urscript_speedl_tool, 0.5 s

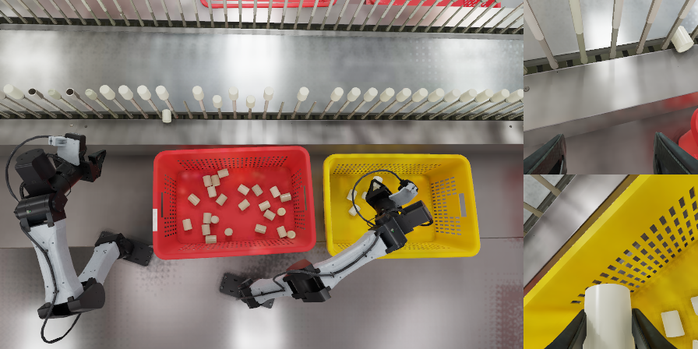R 423 959 136, 8 65 76, 73 48 -49, 27. L -432 899 217, 20 66 72, 98 -6 -21, 56. Camera 1081, 6 98 17, 100 -6 0

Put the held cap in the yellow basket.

speedl(in_tool([-0.048, 0.126, 0.061, -0.37, -0.14, -0.10]), a=5) # right
rq_move(200) # right
speedl(in_tool([-0.005, -0.024, -0.007, 0.07, -0.03, -0.03]), a=5) # left
rq_move(109) # left
